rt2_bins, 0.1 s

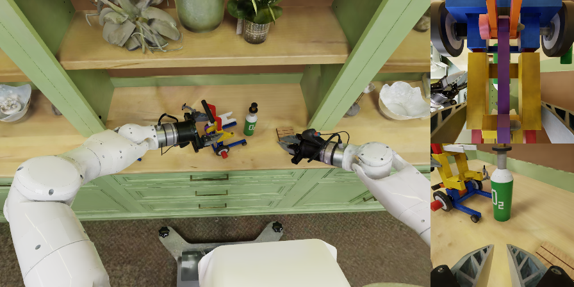R 506 -213 63, 57 66 -50, 76 -66 0, 18. L 558 28 114, 31 -91 -26, 95 33 0, 71. Camera 85 53 809, 50 -2 -87, -5 -100 0

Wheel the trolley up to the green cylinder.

0 128 128 128 128 128 128 202 131 121 128 128 128 128 167
